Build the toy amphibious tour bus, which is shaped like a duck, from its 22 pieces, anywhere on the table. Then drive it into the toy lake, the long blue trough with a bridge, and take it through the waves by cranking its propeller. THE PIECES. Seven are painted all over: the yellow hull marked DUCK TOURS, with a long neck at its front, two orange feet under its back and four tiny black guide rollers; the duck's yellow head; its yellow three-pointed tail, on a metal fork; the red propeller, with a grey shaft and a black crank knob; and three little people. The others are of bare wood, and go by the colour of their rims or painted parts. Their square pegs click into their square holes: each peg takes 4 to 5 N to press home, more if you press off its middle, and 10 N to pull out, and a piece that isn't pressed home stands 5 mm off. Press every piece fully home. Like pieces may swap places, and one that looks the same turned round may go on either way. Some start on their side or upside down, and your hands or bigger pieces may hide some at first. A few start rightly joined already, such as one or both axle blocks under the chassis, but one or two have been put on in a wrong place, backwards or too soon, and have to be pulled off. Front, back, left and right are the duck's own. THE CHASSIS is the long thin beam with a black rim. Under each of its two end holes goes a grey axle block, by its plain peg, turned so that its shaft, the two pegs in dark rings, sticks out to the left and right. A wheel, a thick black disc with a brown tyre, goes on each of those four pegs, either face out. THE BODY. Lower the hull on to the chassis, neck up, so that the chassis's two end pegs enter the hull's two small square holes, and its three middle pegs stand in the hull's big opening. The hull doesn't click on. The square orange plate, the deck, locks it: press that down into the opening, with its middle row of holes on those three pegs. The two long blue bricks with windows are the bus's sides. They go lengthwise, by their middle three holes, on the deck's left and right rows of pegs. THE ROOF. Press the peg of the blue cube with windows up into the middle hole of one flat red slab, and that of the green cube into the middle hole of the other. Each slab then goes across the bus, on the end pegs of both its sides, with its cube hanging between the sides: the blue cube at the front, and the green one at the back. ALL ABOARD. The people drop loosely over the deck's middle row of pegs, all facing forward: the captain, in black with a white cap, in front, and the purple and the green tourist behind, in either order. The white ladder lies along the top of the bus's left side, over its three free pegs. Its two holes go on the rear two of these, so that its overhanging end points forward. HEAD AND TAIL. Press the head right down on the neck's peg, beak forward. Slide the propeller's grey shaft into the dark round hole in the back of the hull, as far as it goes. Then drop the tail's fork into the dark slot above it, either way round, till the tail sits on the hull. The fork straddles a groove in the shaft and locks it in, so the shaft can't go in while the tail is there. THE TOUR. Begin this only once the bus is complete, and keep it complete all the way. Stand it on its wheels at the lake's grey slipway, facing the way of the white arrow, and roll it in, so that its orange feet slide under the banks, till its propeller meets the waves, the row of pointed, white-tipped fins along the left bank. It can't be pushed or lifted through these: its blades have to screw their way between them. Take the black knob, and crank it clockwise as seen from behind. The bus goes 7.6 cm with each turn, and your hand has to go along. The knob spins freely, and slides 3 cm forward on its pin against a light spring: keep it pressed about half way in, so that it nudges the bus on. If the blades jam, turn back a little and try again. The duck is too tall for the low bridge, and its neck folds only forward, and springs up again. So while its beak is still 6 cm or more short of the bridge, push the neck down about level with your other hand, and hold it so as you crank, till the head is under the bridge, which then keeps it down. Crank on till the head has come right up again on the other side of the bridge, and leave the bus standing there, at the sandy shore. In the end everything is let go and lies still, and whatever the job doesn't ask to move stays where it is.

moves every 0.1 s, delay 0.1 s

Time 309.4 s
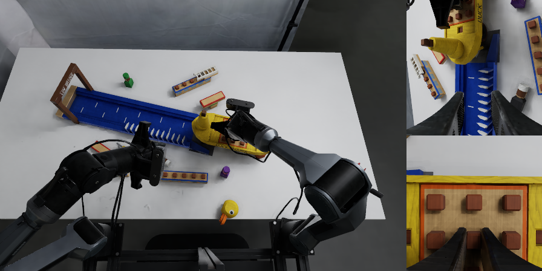C568 R534690332508595531597499477013 L477653303548575546486558420025

R511532478488503494490
R512535476486504494490
R511534476487504494490
R512534475486504494490
R513536473485505493490
R515538470484505493490
R516540469483505493490
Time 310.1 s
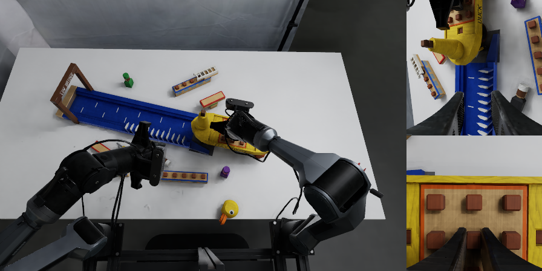C568 R533690333508595531597499477013 L477653303548575546486558420025

R518543466482506492490
R518545463481506491490
R519548461480506491490
R521549460479507491490
R520549460479506491490
R520548460479506491490
R520548460479506491490
R520549460479506491490
R519546462481506491490
R518542464482505492490
R518540467483505492490
R517537469485505492490
R516534471486504493490
R515532474487504494490
R514530475488504494490
R514528478489504494490
R513525480490503495490
R511523482491503495490
R511522484492502496490
R510520486493502496490
R508517488494502497490
R508516489494502497490
R509516489494502497490
R509517488494502496490
R509518487493502496490
R509518487493502496490
R510518487494502496490
R509518488494502497490
R509518488494502497490
R510518487493502496490
R508512491495501497490 L495495503502498499500
R507507494498501498490 L491490507504495497500
R506504497499500498490 L483482513507491494500
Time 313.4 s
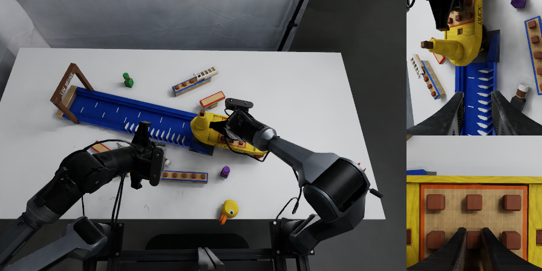C568 R533690333508595531597499477013 L477653303547575546486558420025

R505500499500500499490 L476474517510488492500
R504501499500500499514 L472468519514486490500
R504501499500500499506 L469465518515485489500
R504501498 L478474513511489492500
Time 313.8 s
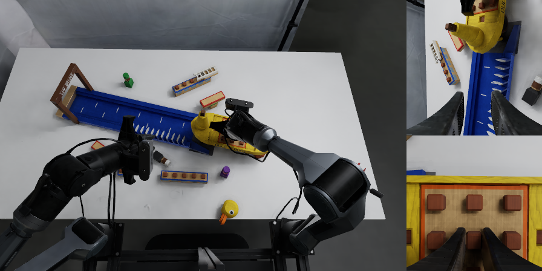C568 R533690333508595531597499478018 L470647307546567558500566425025

R503495496 L477474511512489492500
R502490494 L473471510513488492500
R502490495 L478476508511490494500
R501481492 L476473507512490494500
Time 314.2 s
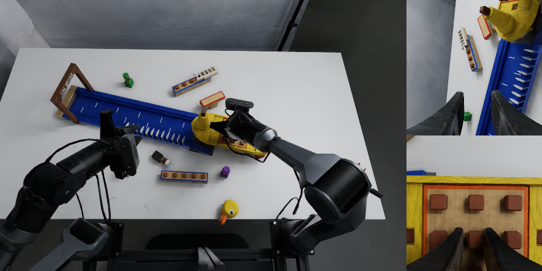C568 R533689332508594532598499478019 L463640311543556571513573433025

R500473490 L472470506514488493500
R495470488499497500500 L468468505516487493500
R490471487498493500500 L469468503516487493500
R484480488497486500506 L475474502513490495500
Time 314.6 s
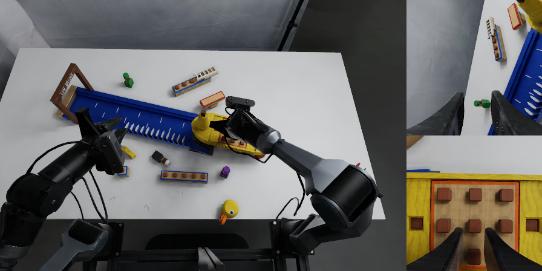C568 R532682330508594532598498479019 L454632313536544582525580446025

R480486489497481500506 L481479500510492496500
R477491489497478499508 L488485499507495497500
R475492489498476499506 L494490499505497497500
R474493489498476499508 L496492500504498498500
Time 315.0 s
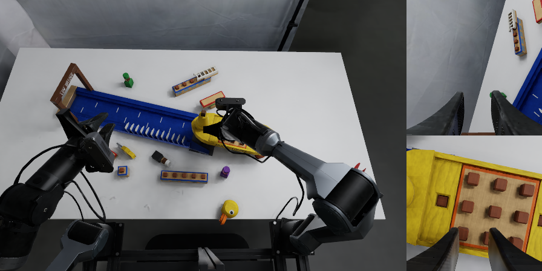C568 R526678328503595531600497500027 L449628313531536588531583454025

R474495488498475499506 L497492500503499498500
R474497488498475499507 L497492500503499499500
R474499488497475499505 L497492500503499499500
R474500488498475499507 L498493499503499498500
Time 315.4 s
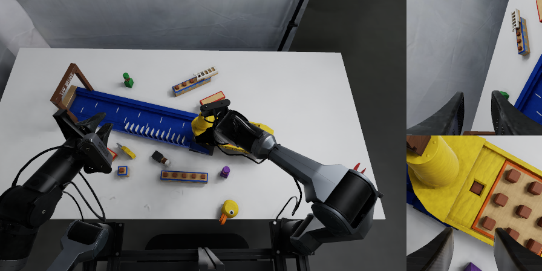C568 R518677324496596529596495527037 L448627313531535588531584456025

R474501487498475500506 L498492499503499498500
R475502486498475500508 L498493499503499498500
R474503486498475500505 L498493499503499498500
R475504485498475499506 L498493499503499498500
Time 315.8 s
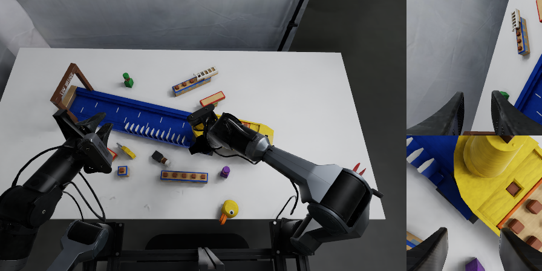C568 R511678321491597525585495552046 L448627313531535588531584456025

R476505484499475499505 L499493499503499498500
R477506483498475499500 L499493499503499498500
R478507482498475500500 L498494500
R479509481498475500500 L499495499
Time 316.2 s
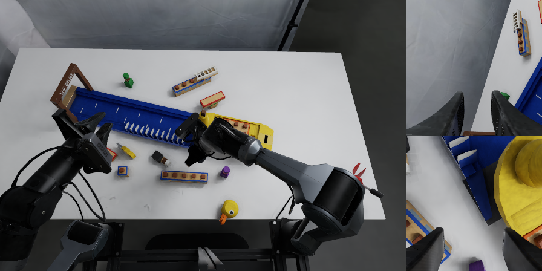C568 R505681316488597520567494574052 L448627313530534589533584457025

R479510480498475500500 L499495499
R481512479497475499500 L499495500
R483514478497476498500 L499495500
R485514478497477499500 L499495500
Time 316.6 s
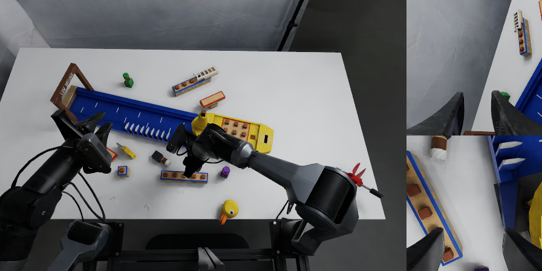C568 R499684310485598513544495590052 L448627313530534589533584457025

R487512480497479499500 L499495500
R489510484497483500500 L499495500
R492509486497486500500 L499495500
R493507488498489500500 L499496499
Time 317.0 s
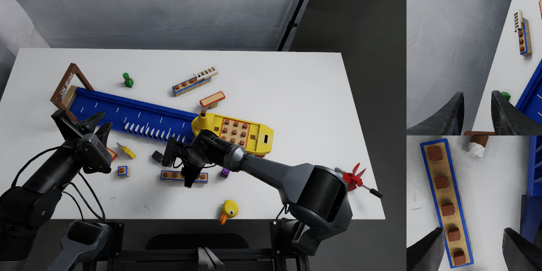C568 R495688304485599507523496597052 L448626313530534589533584457025

R494506489498490500500 L499497499
R495506490498491500500 L500498500
R496505491498493501500
R496505491498494501500
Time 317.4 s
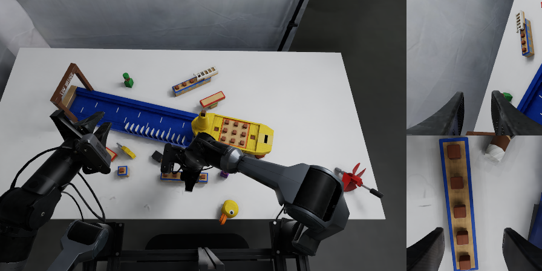C568 R493690302485599505512497599052 L448626313530532590533585458025

R495505491498493501500
R496504492498494501500
R497503494498496501500
R498502496
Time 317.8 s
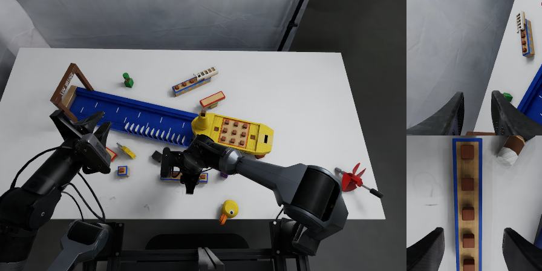C568 R493691300485599503506498600052 L448626313530532590533585458025

R498501497
R498501497
R498501497
R498501498
R498501498
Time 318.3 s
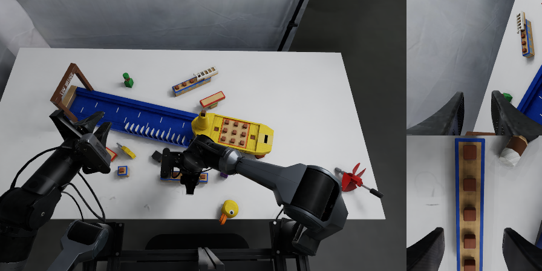C568 R492691300484599502505498600052 L448626313530532590534584458025

R498501498
hold
hold
hold
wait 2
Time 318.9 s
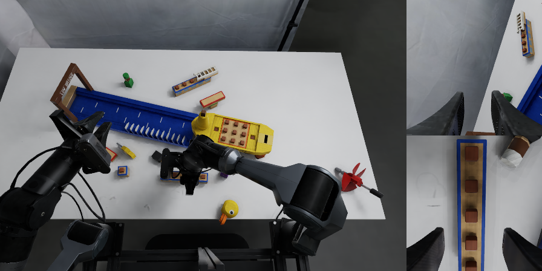C568 R492691299484599502505499600052 L448626313530532590534584458025

hold
hold
hold
R500505500
R499510500
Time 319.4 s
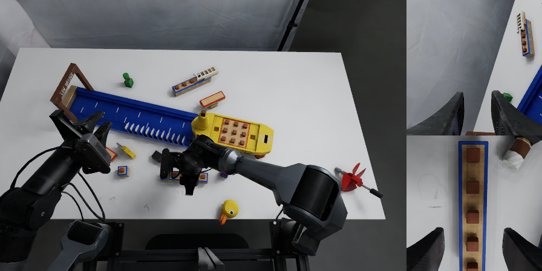C568 R492691299484599501505500600052 L448626313530532590534584458025

R497517500
R496522500
R495522500
R495521500
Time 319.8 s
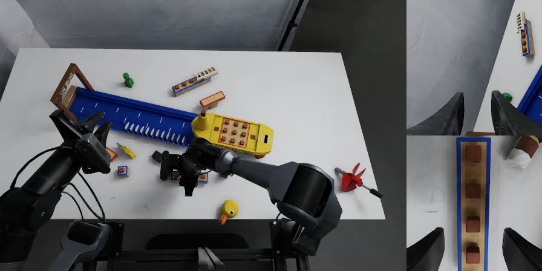C568 R491697299484599501505500600052 L448626313530532590534584458025

R496516500
R497513501
R498508501
R499506500
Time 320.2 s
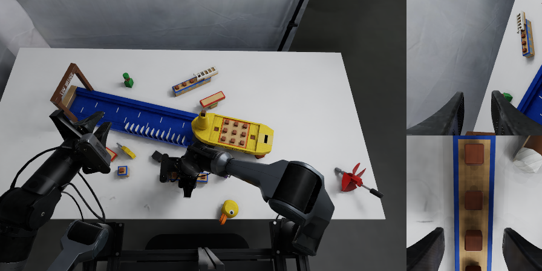C568 R490703299484599501505500600052 L448626313530532590534584458025

R499503500
hold
hold
hold
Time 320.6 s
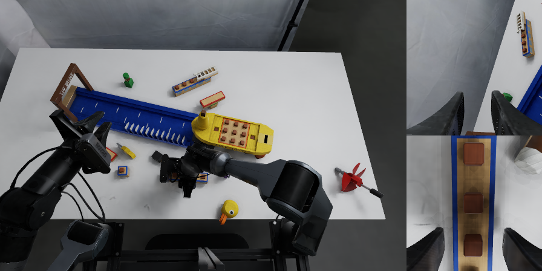C568 R490704299484599501505500600052 L448626313530532590534584458025

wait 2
R500500500500500499460
R500500500500500499460
R500499500500500500462
R500499501500500500470
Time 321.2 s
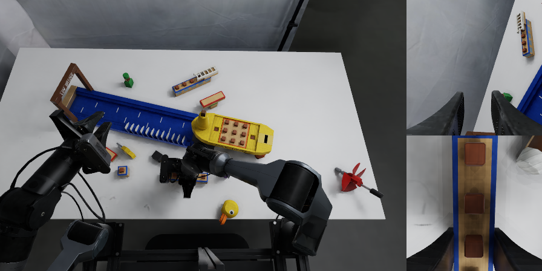C568 R490704299484599501505500600031 L448626313530532590534584458025

R500499501500500500470
R500499501500500500470
R500494501
R500489501
R500480501
R500471501
R501471501
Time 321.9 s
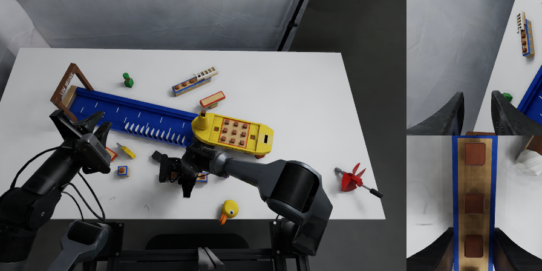C568 R490702299484599501504500600031 L448626313530532590534584458025

R501475501
R501484501
R501489502
R501491502
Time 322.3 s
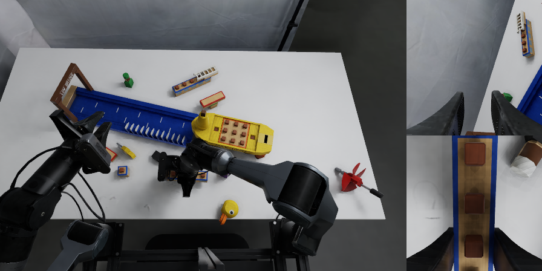C568 R489697299484599500504501600031 L448626313530532590534584458025

R501491502
R501492502
R500492502
R500492502
R501492502
R501492502
R501492502
R501492502
R501492502
R500493502
R500495502
